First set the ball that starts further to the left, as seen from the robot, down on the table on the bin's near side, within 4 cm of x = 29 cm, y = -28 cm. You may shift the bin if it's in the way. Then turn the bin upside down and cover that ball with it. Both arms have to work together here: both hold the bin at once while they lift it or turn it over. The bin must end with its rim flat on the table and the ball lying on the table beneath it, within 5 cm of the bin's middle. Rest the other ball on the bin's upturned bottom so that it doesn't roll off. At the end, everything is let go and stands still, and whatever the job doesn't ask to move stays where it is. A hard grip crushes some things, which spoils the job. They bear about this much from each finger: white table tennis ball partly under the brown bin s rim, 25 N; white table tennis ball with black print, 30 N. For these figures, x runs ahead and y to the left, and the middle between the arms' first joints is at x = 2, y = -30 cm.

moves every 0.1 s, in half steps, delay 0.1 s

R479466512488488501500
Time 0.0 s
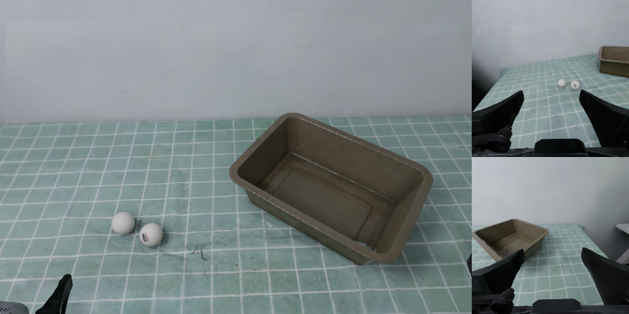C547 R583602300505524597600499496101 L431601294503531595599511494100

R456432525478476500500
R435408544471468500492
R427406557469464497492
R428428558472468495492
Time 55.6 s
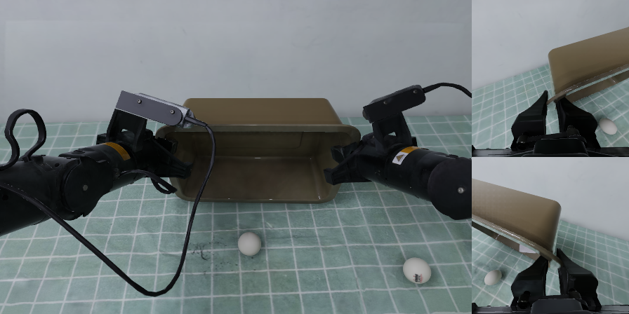C547 R538604348469553579592495540012 L469598348527551582593509464013

R501508463536512500490 L486520458530496501490
R503512469527510501490 L488522465521496503490
R502516474520508501490 L490524471515496504490
R503516479517508500490 L492522477512496504490
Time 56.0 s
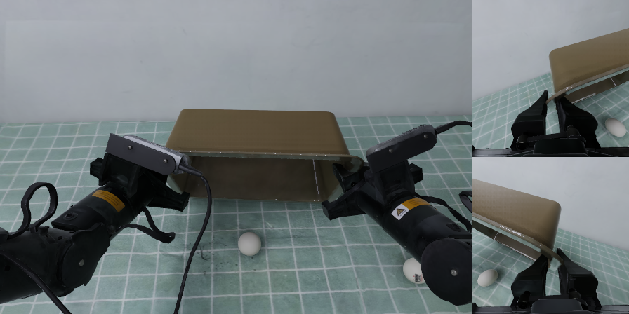C547 R538605341472535589593485535012 L468599341528532591593516466013

R503518483513508501490 L491522480509496503490
R504518488510508500490 L492520484506496506490
R505518489507506500490 L492520484503496505490
R505520489504506499490 L492522484502496506490
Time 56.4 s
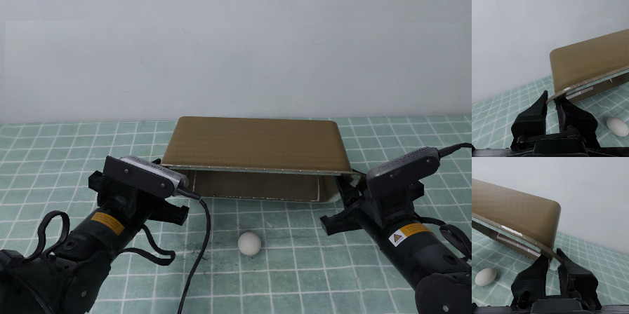C547 R538606337474527593593481532012 L468601338528524593593518468013

R504522488504506499490 L492526484502496506490
R505522489504506499490 L493526486500496507490
R504520495500506500490 L490522490497496507490
R503518498498506501490 L489520495494496509490
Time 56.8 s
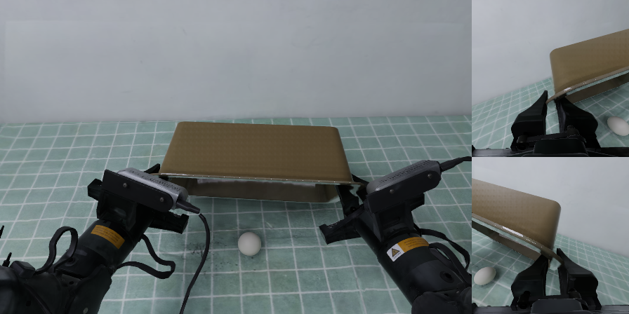C547 R538606335475522594593479530012 L468602336528518594593519469013

R504516499496504501490 L489522495491496508490
R506516501496504501490 L492522496491496508490
R504516502496504501490 L494522494491496508490
R503516501 L494522494491496508490
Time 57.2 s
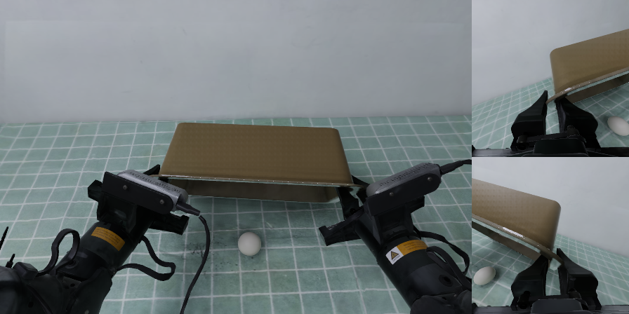C547 R538606335475521594593479529012 L468602336528518594593519469013

R503514501 L492522496491496508490
R503512501 L491520497491496508490
R503512501 L492520496491498508490
R502510499 L492520496493498507490
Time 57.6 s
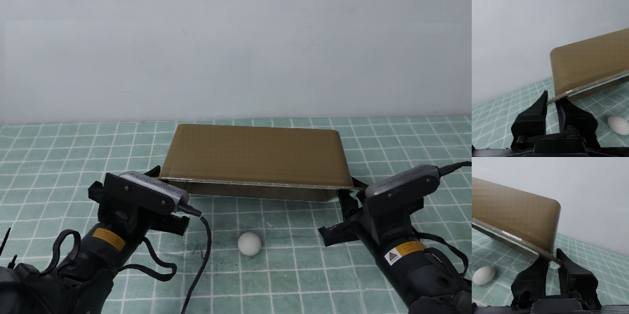C547 R538607335476522594593479529012 L468603336527519594593520469013

R500504500 L493514497493498504490
L494508499
L494508499
L494508499
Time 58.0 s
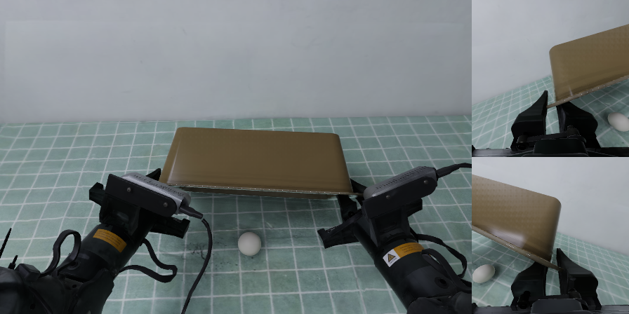C547 R538608335476523594593479529012 L468604335527521594593521469013

L494508499
L494508499
L494508499
L494508499
L494508499
L494508499
L494508499
R501500502498500501528 L494508499497498502527
R501500502500500500528 L494508499497498502527
R501496502503500501520 L496498501500496500519
R497482502509498499500 L506452513518498490500
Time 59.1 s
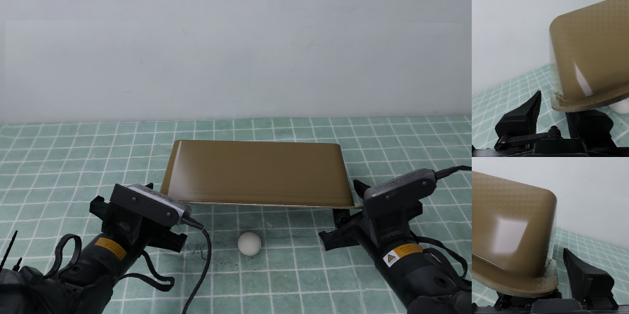C547 R539611335477528593594481528037 L466612333524533591592523467038

R495480503510498500500 L511444517520500491500
R495480503509498499500 L510448515519502492500
R495484503507498500500 L510458510514502493500
R496482491503498515519 L507468496507502481519
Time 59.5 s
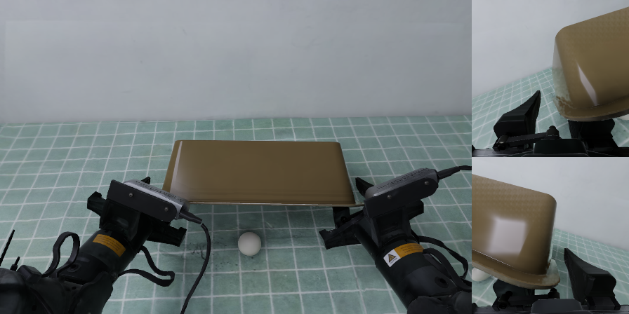C547 R539610335478526594594480528039 L466608335524528593593522469039

R497476481499500530519 L503472483499502467519
R498484465494502538521 L499486467494498463520
R500494457493502536513 L494502456489496466513
R500522447489504522506 L492530445488490482506
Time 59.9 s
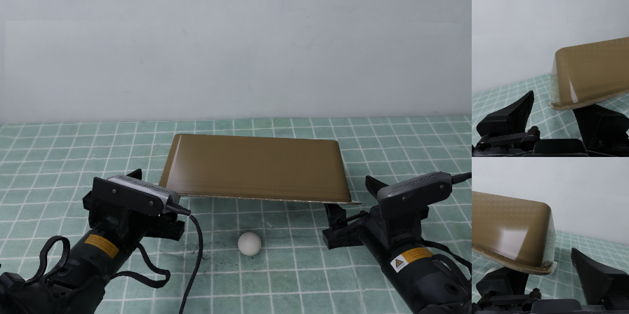C547 R539608332475523594596493528066 L466603332528522593595508470066

R503542440484508508500 L492548438487486492500
R504540452485508503500 L490546449490486500500
R506552452482510498500 L486558451485484503500
R506562448481508496500 L487568449480484506500
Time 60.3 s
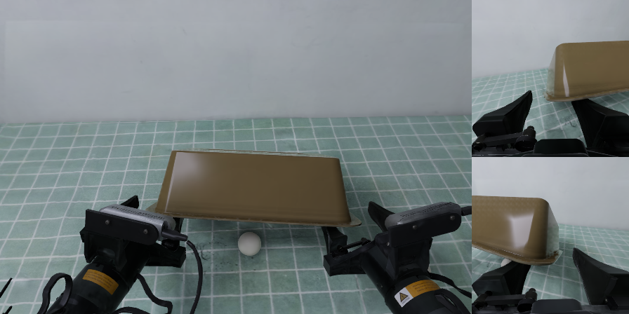C547 R538612323475528593597501525069 L467608323524525594597500475069

R506554455482506495500 L487562456480486506500
R509556453483508497500 L484564451480486506500
R506560448483508497500 L486566444477488506500
R507552457486508497500 L486558451480490506500
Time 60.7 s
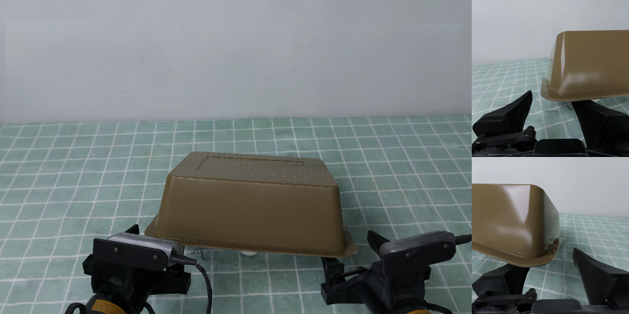C547 R537621315478536591597501523069 L467617316518534592598500481069

R511554459486508497500 L483564454480490506500
R509562456486508497500 L482574449480492506500
R508550466489506498500 L483560461483494507500
R509548470489506498500 L483556468487494506500
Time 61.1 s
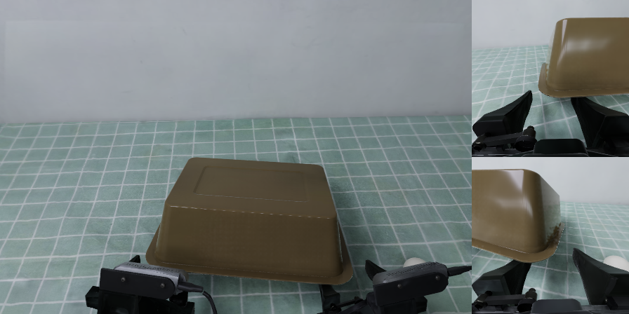C547 R537630308481543588598501521069 L467625308514543589599499484069

R507554471489504498500 L484560470487496506500
R505546465492502498500 L484550462489498505500
R505530461493504500500 L485530460493498504500
R504516456496504501500 L484516458
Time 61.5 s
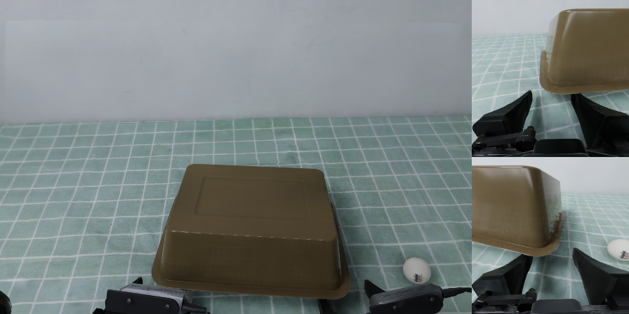C547 R537636303481546587598501520069 L467633303514548587599499485069

R506510455496504501500 L480510456498496504500
R508502451497504499500 L476504451497496507500
R507496447497506499500 L474498447497494507500
R513486462483502507500 L473476470497494502500
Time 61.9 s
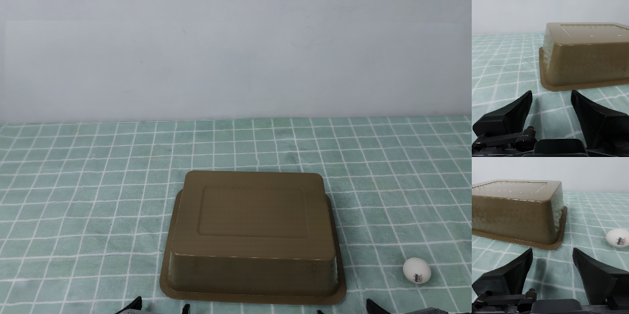C547 R537636296481545587598502521069 L468632295515547587599498484069

R520480477470498516500 L474458494499494496500
R525478488460492520500 L472446509501496494500
R527480494460490520500 L468444514503498493500
R525480495462486519500 L459444518503496493500
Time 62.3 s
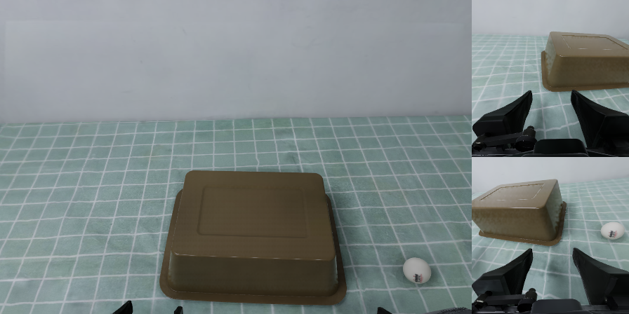C547 R539631293475555580597516519069 L466625293516546587599491486069

R524480493463484520500 L453446520504494492500
R538476503478480517500 L461468514
R542482505487480513500 L473490506
R537486504497480507500 L485502503500500507500
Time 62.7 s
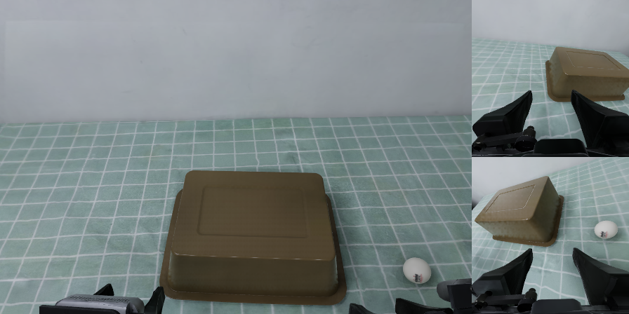C547 R546627295464563569593533519069 L461616296517543589598485489069

R529486504507476493500 L488506501500502507500
R514488500507478488500 L488506501499502506500
R517490508515478480500 L490506500
R506492506511484488500 L493506500
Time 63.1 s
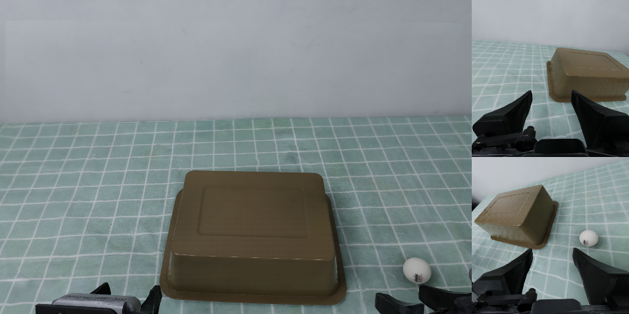C547 R553624297462562569592529525069 L460616296516543589598486489069

R498494501507490496500 L497506499
R487496495503490501500 L497506499
R487496495499492503500 L499504498
R487496495499492503500
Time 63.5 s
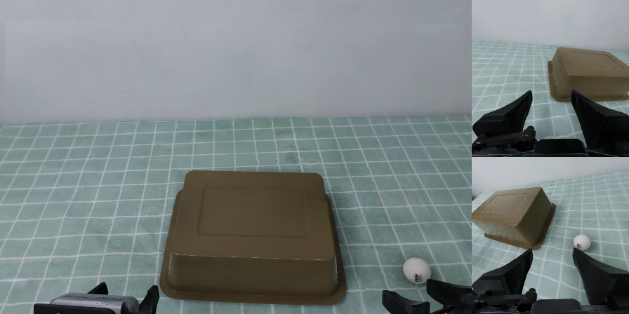C547 R556624299464561570593523528069 L459616296516543589599487489069

R486496493499492503500
R488496496499494503500
R492496498
R494496499
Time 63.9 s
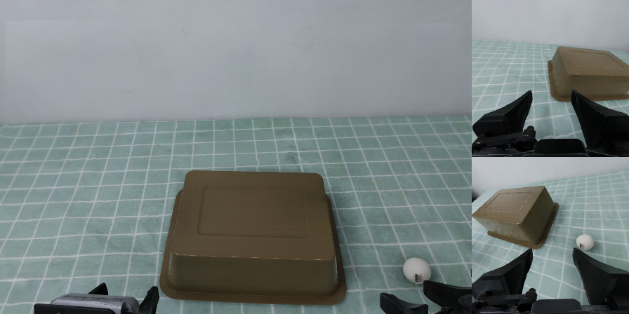C547 R554624298461561569592524530069 L459617296516544589599487489069

R498496501
hold
R502484511499496498500
R521488510492500488500
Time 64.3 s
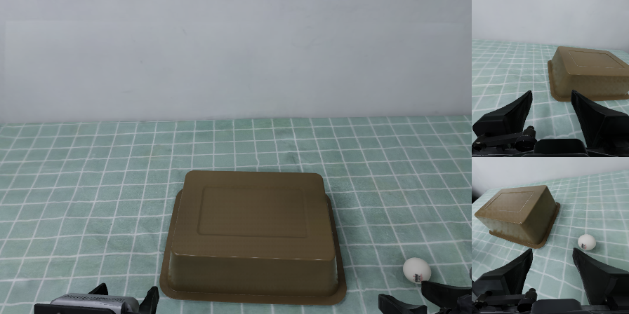C547 R554623298460561569592524531069 L459617296516544588599487489069

R537486511482500476500
R535496505482500476500
R543496510473504475496
R542498512469506475500
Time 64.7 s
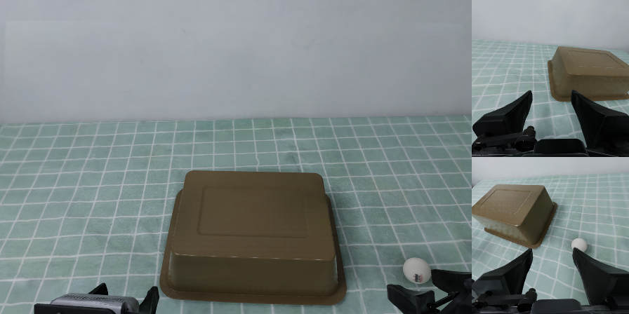C547 R557620300465569564593517532069 L459617296516544588599487489069

R533500509474508484500
R530502509474510484500
R528502510474510484500
R527500511475510485500
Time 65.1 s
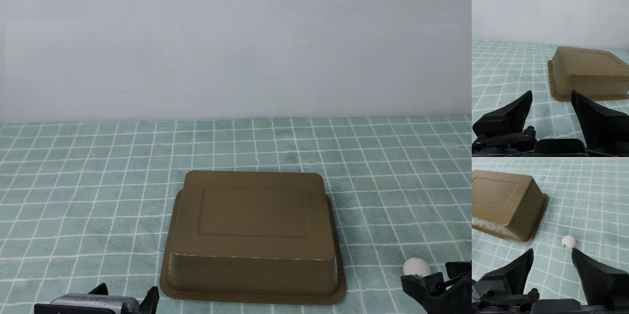C547 R562619302475580554596512527066 L459617296516544588599487489069

R519502507482506488500
R515504504483506490500
R515504504483506490500
R516502506483506490500
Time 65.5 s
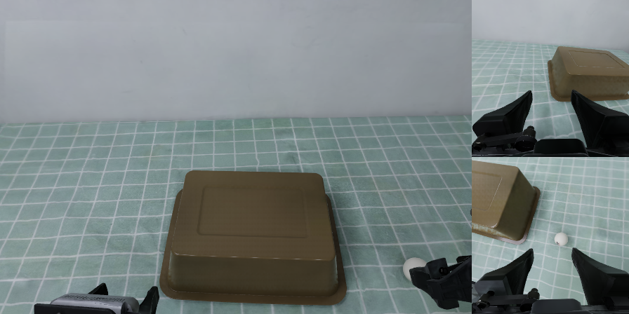C547 R566618303483587546597508522066 L459617296516544588599487489069

R516500506482506488500
R512502504483506490500
R508504502488504493500
R504506499493502497500
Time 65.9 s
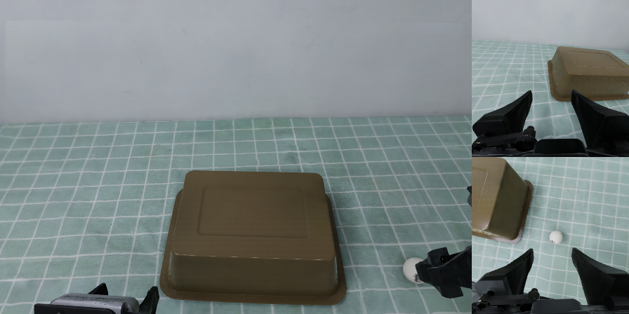C547 R568617304489591539598504518066 L459617296516544588599487489069

R500506500
R500506500
R500506500
R500504500
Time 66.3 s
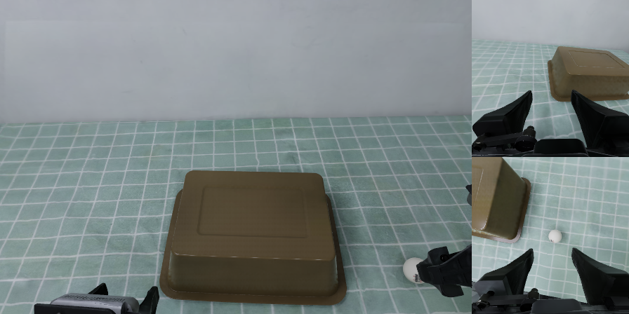C547 R569617303490592538598503518066 L459617296516544588599487489069

hold
hold
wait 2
R502528513
R502556525
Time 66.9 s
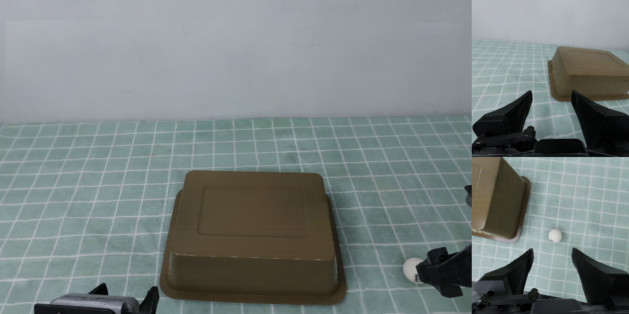C547 R569618304490592537598503518066 L459617296516544588599487489069

R501564530
R500560529
R500552524
R499544523
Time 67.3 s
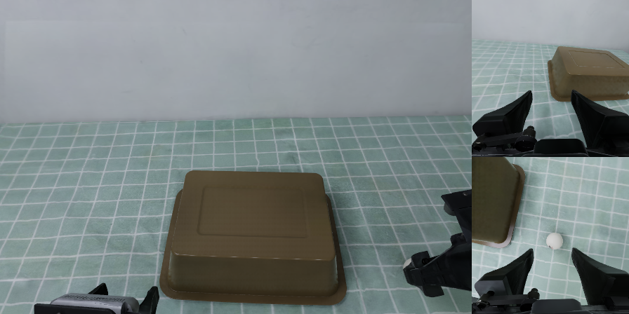C547 R569628307491593535598502519066 L459617296516544588599487489069

R500538517
R502528513
R501522509
R500520507
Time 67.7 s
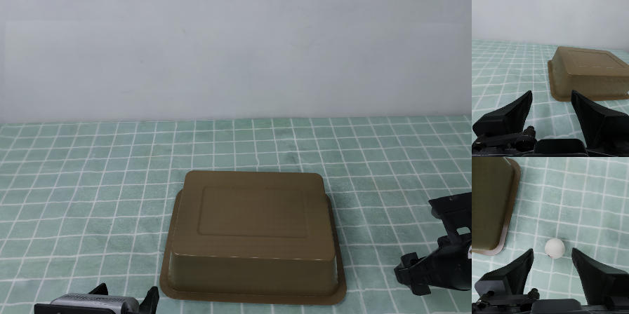C547 R569635310490593536598502520066 L459617296516544588599487489069

R500518507
R500518507
R501518504
R501516504
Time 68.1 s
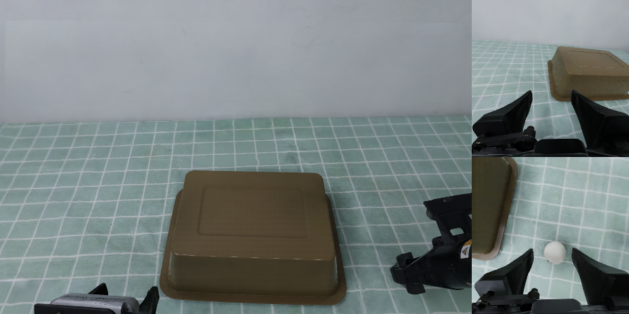C547 R568637312491593536598503519066 L459617296516544588599487489069

R499514503
R501508502501502502495
R502506499501502502495
R502504499501502502494
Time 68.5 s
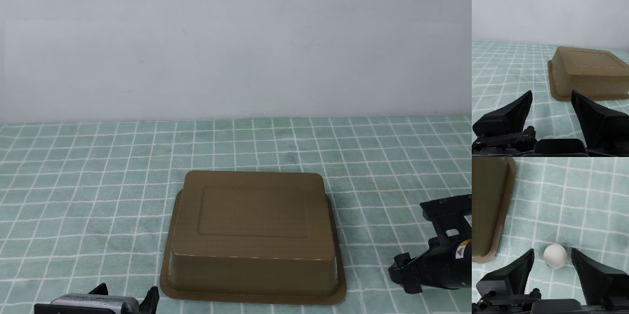C547 R568639312490593536598503520063 L459617296516544588599487489069

R503502498501504502494
R503502498501504502494
R503502498501504502494
R502500499500502500494
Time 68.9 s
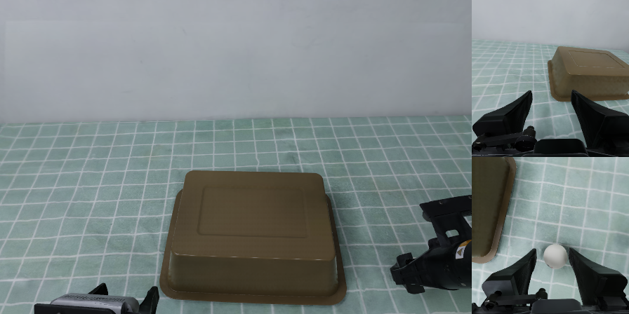C547 R568639312490593536598503519054 L459617296516544588599487489069

R502500499502502499494
R502500499500502500494
R500500500500500500494
R498498501502498499494
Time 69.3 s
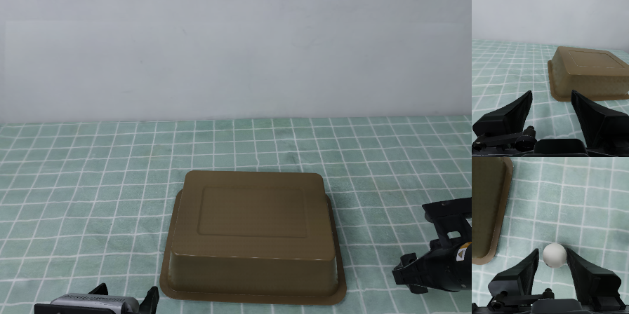C547 R569639312490593536598503518044 L459617296516544588599487489069

R498498501502498499494
R498498501500500500494
R500498500500500500494
R500500500500498500494
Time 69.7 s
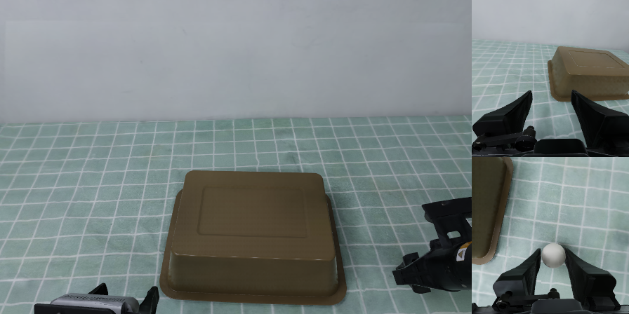C547 R569639312491593536598503517039 L459617296516544588599487489069

R500500500500498500495
R500500500500500500507
R500500500
R500500500
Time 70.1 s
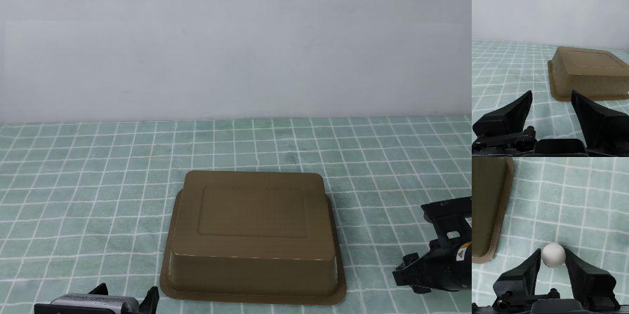C547 R569639312491593536598503519039 L459617296516544588599487489069

hold
hold
R489458502
R482416505503500501500
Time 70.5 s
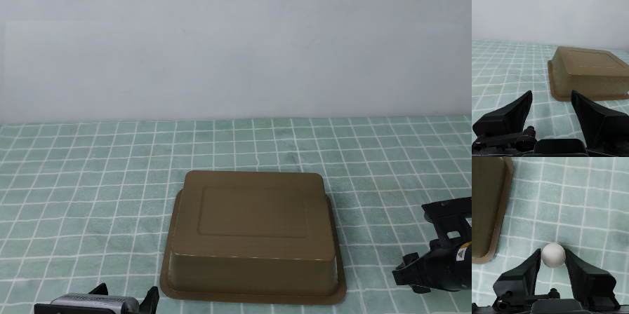C547 R568639312490593537598503518039 L459617296516544588599487489069

R451402514501494502500
R425408517498488501500
R416434518496488501500
R417454517493490500500
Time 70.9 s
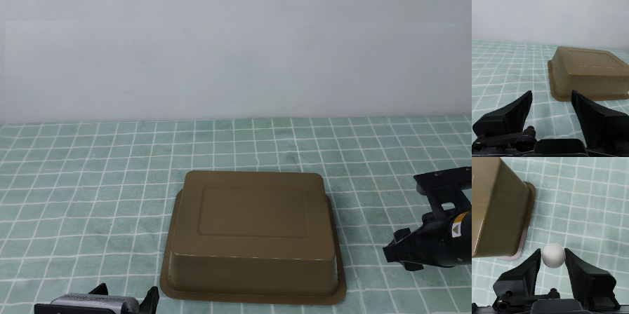C547 R559624315487592537598505522039 L459617296516544588599487489069

R422468517492490498500
R448486509492494496500
R449486510495494496500
R440484514495494496500
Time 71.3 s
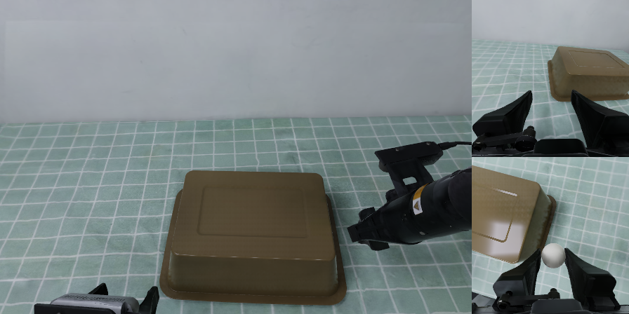C547 R546618319485593534596505527039 L459617296516544588599487489069

R426480519495492496500
R446486513498494497500
R447486511498494497500
R440482514501494497500
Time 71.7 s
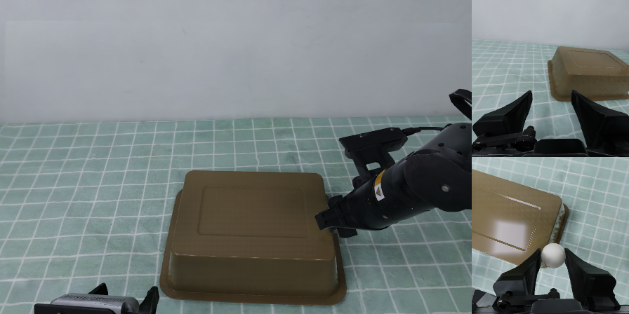C547 R536615321484593533595506530039 L459617296516544588599487489069

R426478519501492497500
R447484514501494497500
R447486514502494499500
R441484516503494498500
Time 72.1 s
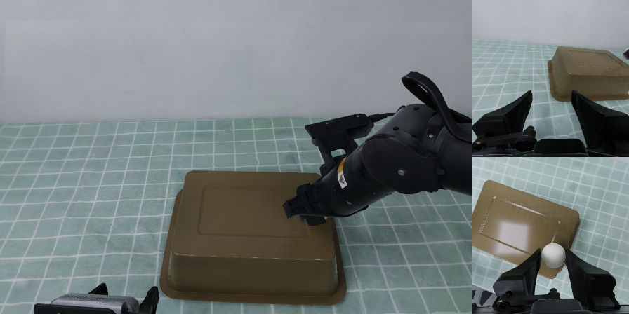C547 R526612324482593534594506534039 L459617296516544588599487489069

R426478519504494499500
R447484514504496499500
R447488514506494501500
R439490517506494501500
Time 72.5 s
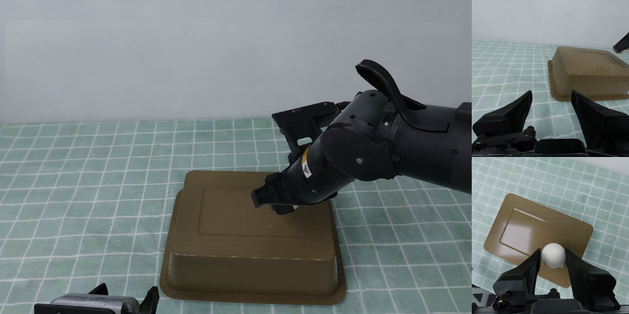C547 R515609327480591536593506537039 L459617296516544588599487489069

R430488518507492503500
R451492514504494502500
R470514509501498497500
R480530506497500492500
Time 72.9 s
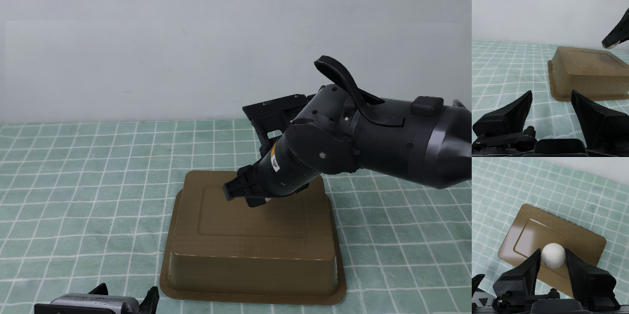C547 R505608330477590538591507540039 L459617296516544588599487489069

R482536505496500491500
R486532505497498492500
R492520503498498494500
R496516501498500494500
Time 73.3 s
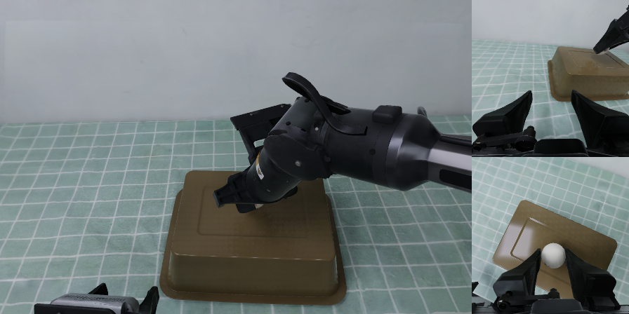C547 R503613331480591535592505540039 L459617296516544588599487489069

R497516502
R498518501498500494500
R498520501497500495500
R498520501497500495500
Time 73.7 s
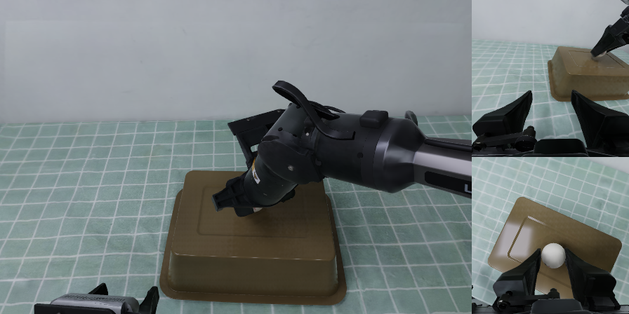C547 R503616331482592534592504539039 L459617296516544588599487489069

R498518501498500494500
R500512500
R500512500
R502512499
